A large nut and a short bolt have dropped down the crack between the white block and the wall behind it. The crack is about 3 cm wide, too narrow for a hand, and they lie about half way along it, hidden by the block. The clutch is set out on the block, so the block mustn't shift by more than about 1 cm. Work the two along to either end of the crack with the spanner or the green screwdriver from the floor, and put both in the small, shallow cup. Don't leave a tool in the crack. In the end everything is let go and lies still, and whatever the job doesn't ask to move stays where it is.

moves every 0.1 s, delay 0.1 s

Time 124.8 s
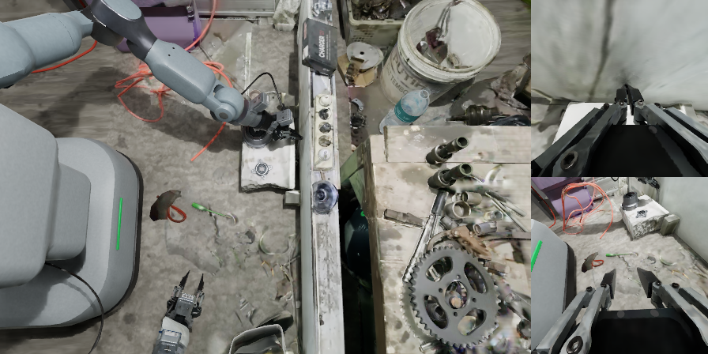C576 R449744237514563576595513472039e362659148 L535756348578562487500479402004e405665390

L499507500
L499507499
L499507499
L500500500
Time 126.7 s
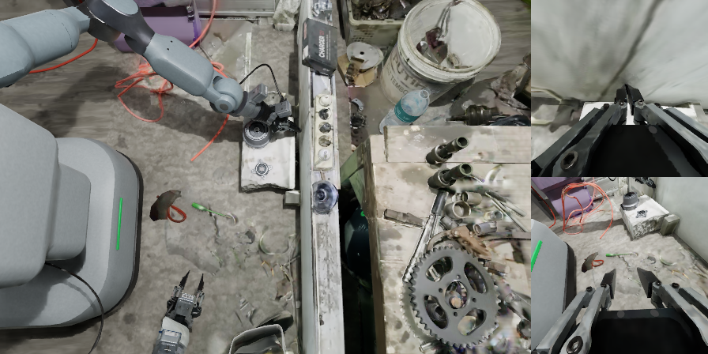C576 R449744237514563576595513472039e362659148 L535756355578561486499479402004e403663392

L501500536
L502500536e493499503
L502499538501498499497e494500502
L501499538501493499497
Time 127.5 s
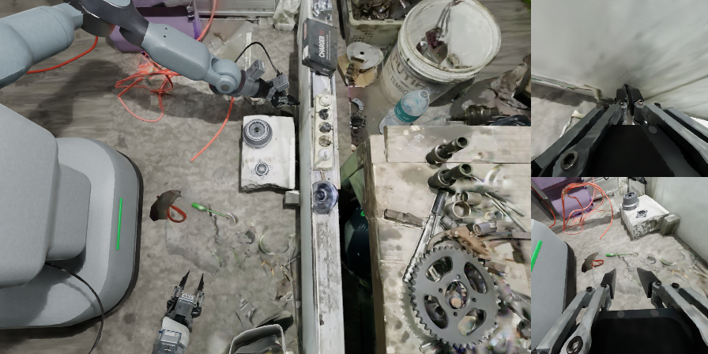C576 R449744237514563576595513472039e362659148 L534757383579561502518481403004e399662394

L495499508499482499497
L493500512499483500497
L493498513499486499497
L490498520501492500497e490504500
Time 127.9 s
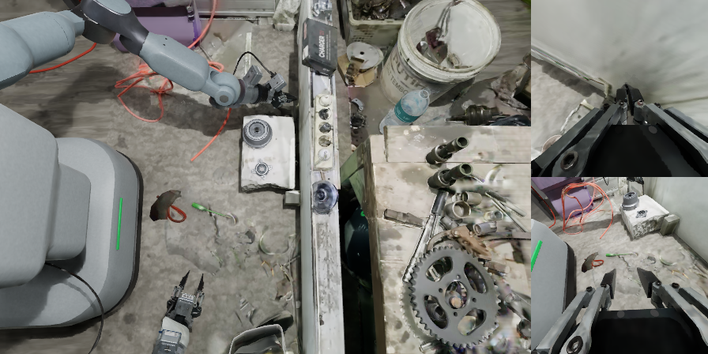C576 R449744237514563576595513472039e362659148 L530757389576561522541480411004e398666392

L487499524502497501497e487499505
L485499529502499501497
L486499530502500501497
L489500522
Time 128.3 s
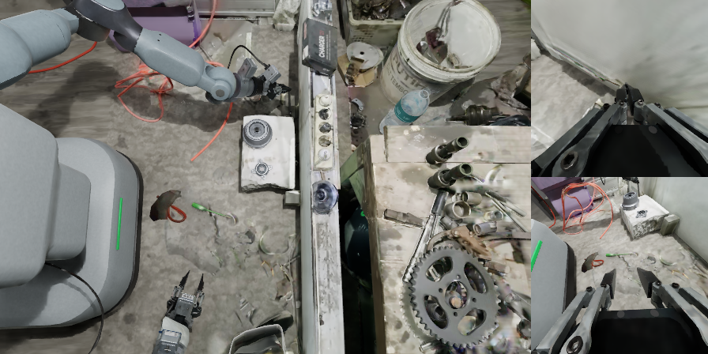C576 R449744237514563576595513472039e362659148 L525756399574561527546483413004e394665394

L491500517502500500497
L495500509
L499500503
hold
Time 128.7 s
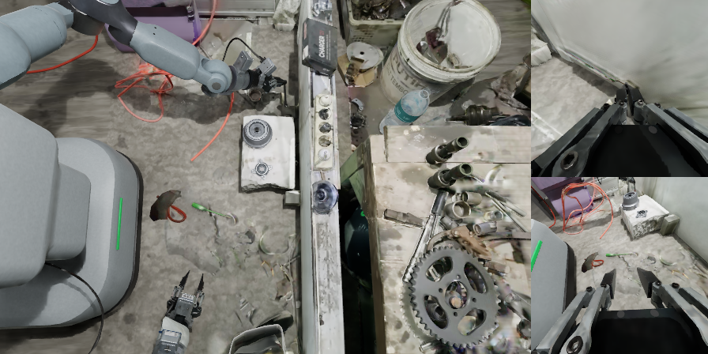C576 R449744237514563576595513472039e362659148 L522756404574561528546485413004e392663396

hold
L505498492501502500497
L509496484502504501497
L516494471504507502497
L521492462505509503497
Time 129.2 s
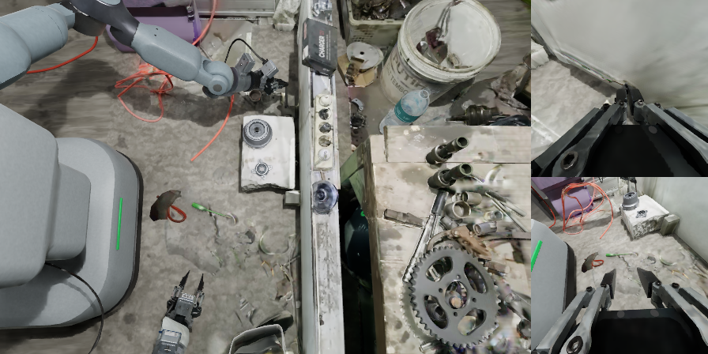C576 R449744237514563576595513472039e362659148 L524755400574561527543488411004e393663395

L522491457505510503497
L521490458505511502497
L514492454505511501497
L509493450505510500497e506511490
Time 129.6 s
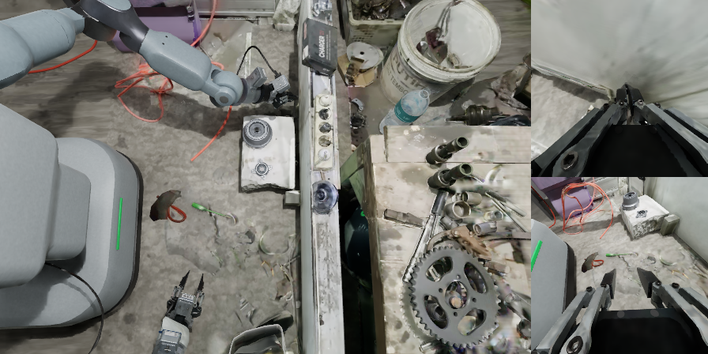C576 R449744237514563576595513472039e362659148 L533752384575562521530497405004e399665392

L504496445503506500497e504517485
L501498444
L500498444
L499499445
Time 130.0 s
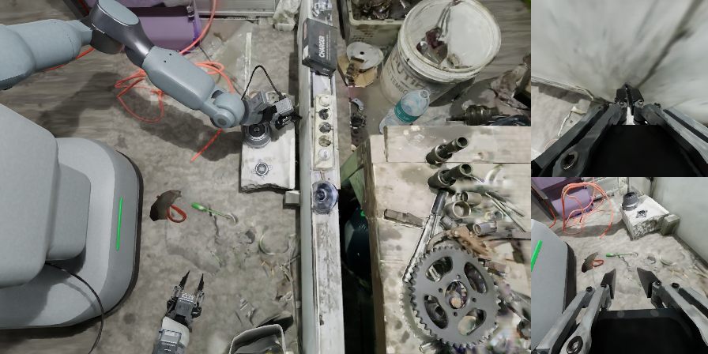C576 R449744237514563576595513472039e362659148 L534750363576562519524501403004e402670387

L499504458499502499497
L501508470
L500510489e500511488
L500511496e498509490
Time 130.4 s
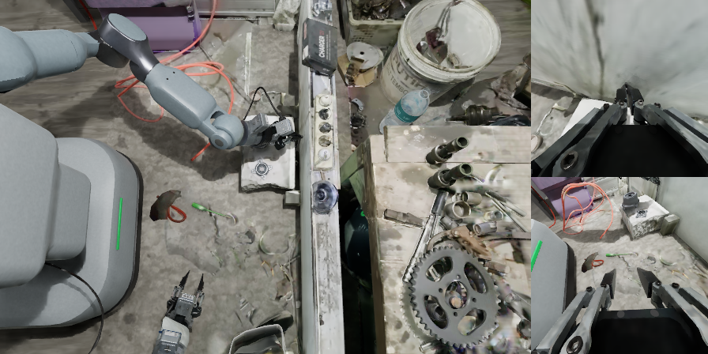C576 R449744237514563576595513472039e362659148 L535752347577561517522499402004e405675381

L499507501
L500502502
hold
hold
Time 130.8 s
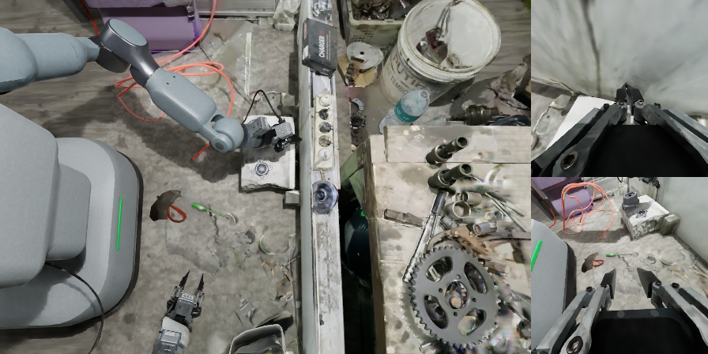C576 R449744237514563576595513472039e362659148 L534754347577561517522500402004e404677379

L501501500
L500503500
L500503500
L500504500
L500504499
L500504499
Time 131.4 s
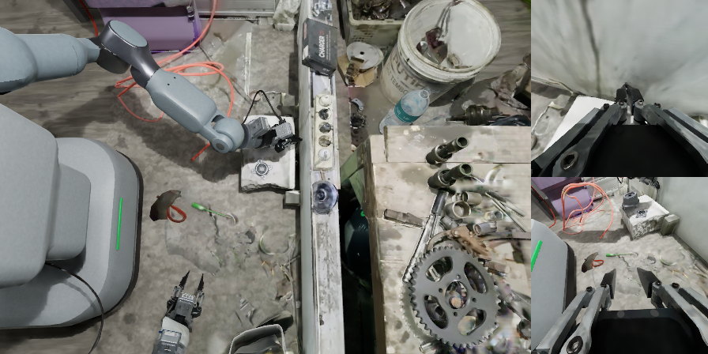C576 R449744237514563576595513472039e362659148 L535755347577561517522500402004e404677378

L499504499
L499505499
L499505499
L500500500
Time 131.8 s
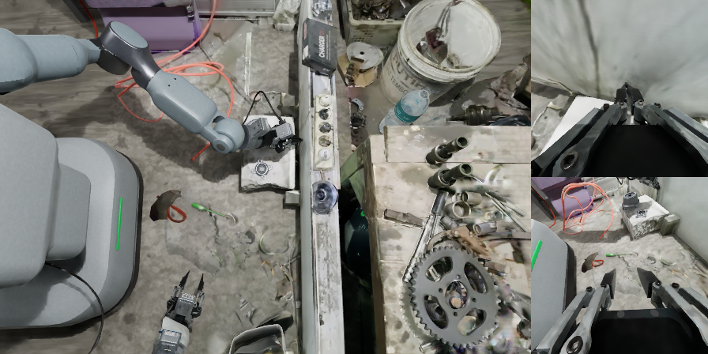C576 R449744237514563576595513472039e362659148 L535756347578561517522499402004e405678377

L500500500
hold
hold
hold
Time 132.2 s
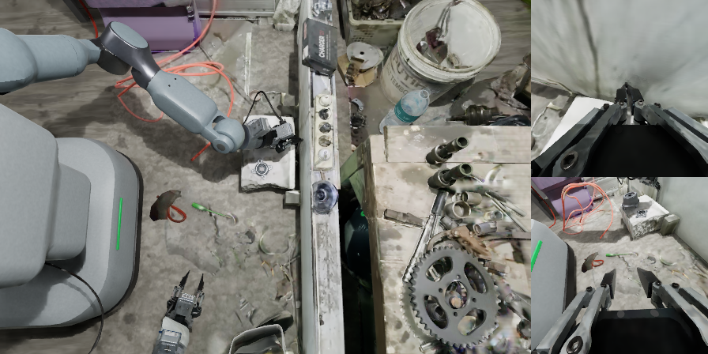C576 R449744237514563576595513472039e362659148 L535756347577561517522499402004e405678378

L499500502
L498499504
L498500507
L499500507
L500500506
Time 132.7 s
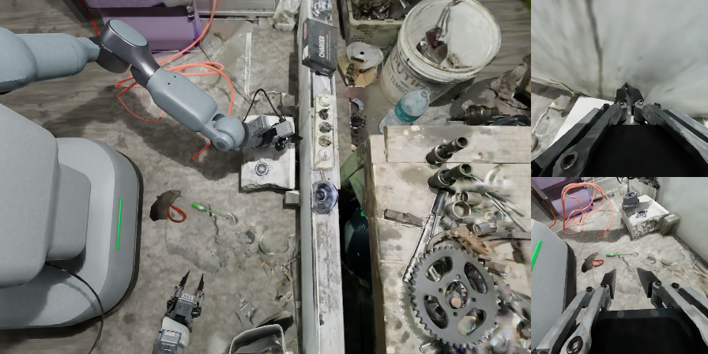C576 R449744237514563576595513472039e362659148 L535755349577561517522500402004e404677379

L500500506
L500499507
L500500508
L501500508
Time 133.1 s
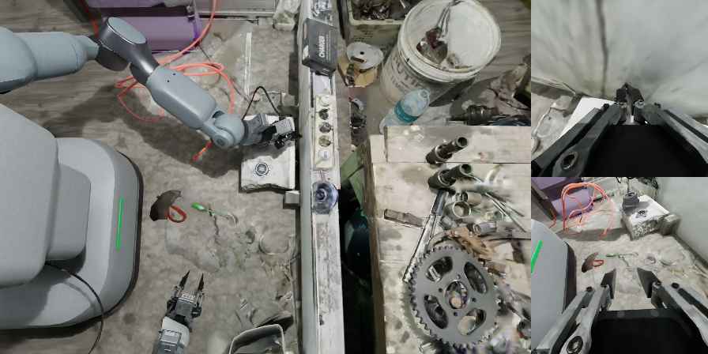C576 R449744237514563576595513472039e362659148 L535755351577561517522500402004e404676380

L500500508
L500499508
L500500508
L500500508
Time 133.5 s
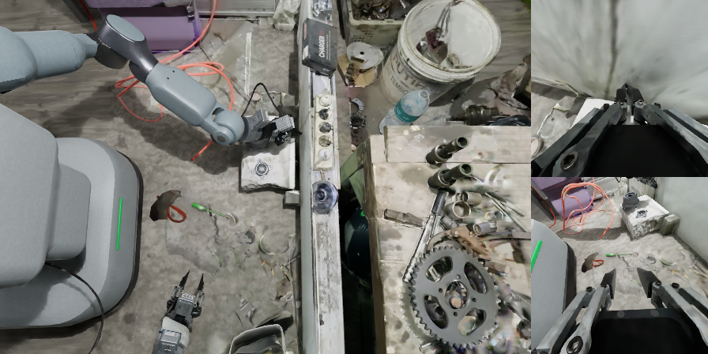C576 R449744237514563576595513472039e362659148 L535755353577561517522500402004e403676381

L500500509
L501500509
L501500508
L500499508
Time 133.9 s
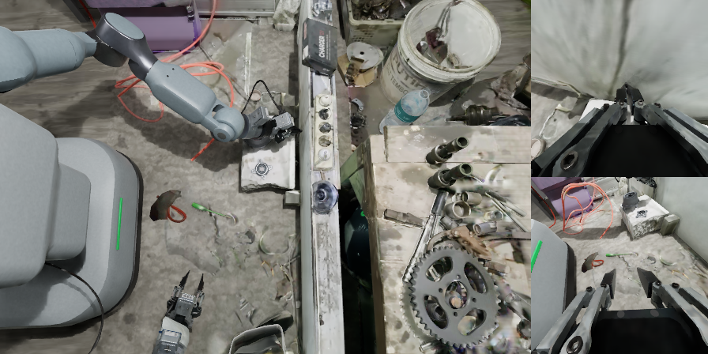C576 R449744237514563576595513472039e362659148 L535756355577561517521500402004e403675382

L500499509
L500500508
L500500507
L500500505
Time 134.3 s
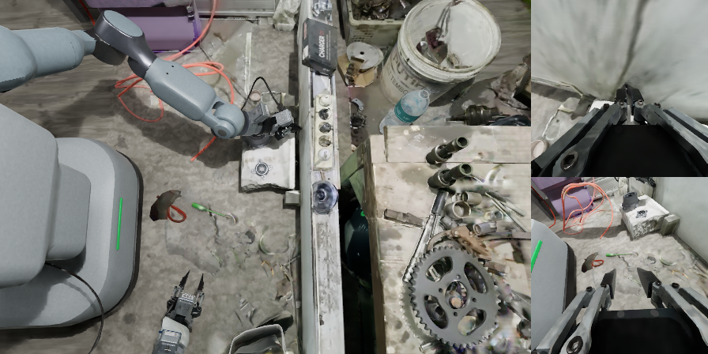C576 R449744237514563576595513472039e362659148 L535756358577561517521500402004e402674383

L501500502
L501500501
hold
hold
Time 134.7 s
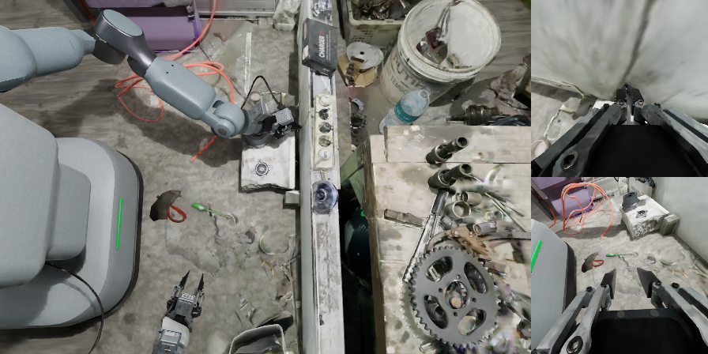C576 R449744237514563576595513472039e362659148 L535756359577561517522500402004e402674383

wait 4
L500499502
L499499505
L499499513501501500497
L499499518
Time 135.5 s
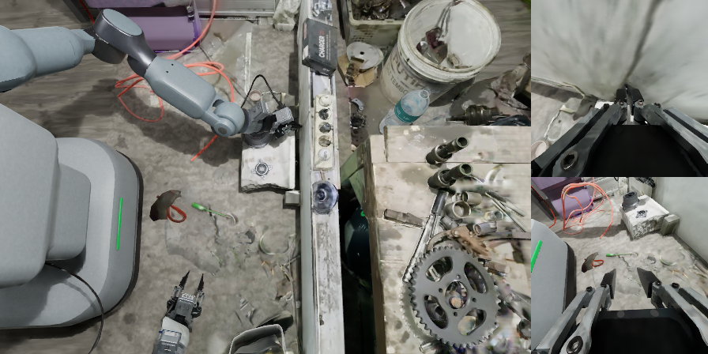C576 R449744237514563576595513472039e362659148 L535755360577561517521499402004e402673384

L500500522501503500497
L500500522500504500497
L499501526
L499501525501501501497
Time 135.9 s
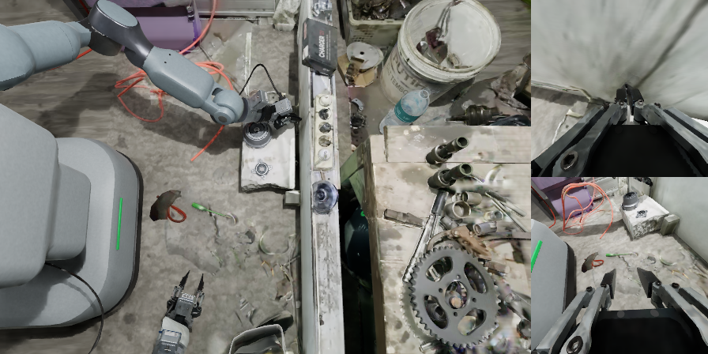C576 R449744237514563576595513472039e362659148 L535755368578561513517500401004e400670387

L499500522500499501497
L498499525501496501497
L496500524501492500497
L493501522500490500497e493506497
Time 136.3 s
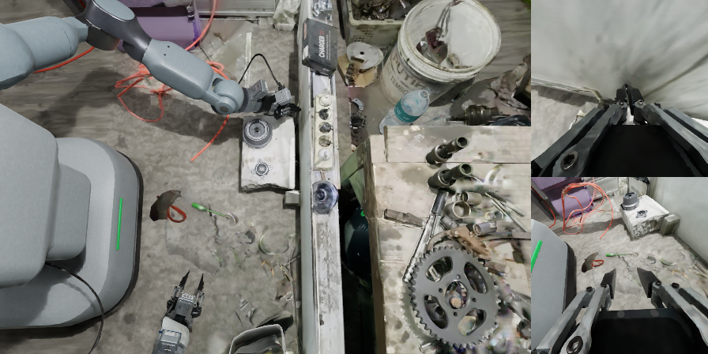C576 R449744237514563576595513472039e362659148 L535755375578561515519500402004e399668389

L491501521500491500497
L490501521500492501497
L490500521500493500497
L490499523500494500497
